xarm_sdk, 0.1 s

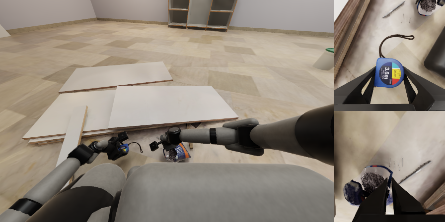R 374 46 71, -1 2 -100, 92 40 0, 9. L 338 305 120, 27 -42 -87, -85 -53 0, 60. Base. Camera 63 59 738, 69 -1 -72, 1 -100 2
right.set_servo_cartesian([374.5, 46.4, 70.7, -179.9, -1.5, 113.3])
right.set_gripper_position(89)
left.set_servo_cartesian([338.5, 305.3, 120.2, -179.7, -30.1, -57.9])
left.set_gripper_position(567)
base.move(0.0, 0.0, 0.0)

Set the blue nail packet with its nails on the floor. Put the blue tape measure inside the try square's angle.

right.set_servo_cartesian([374.3, 46.2, 70.6, -179.9, -1.5, 113.3])
right.set_gripper_position(0)
left.set_servo_cartesian([338.3, 305.2, 120.2, -179.7, -30.1, -57.9])
left.set_gripper_position(180)
base.move(-5.5, -8.3, 0.0)
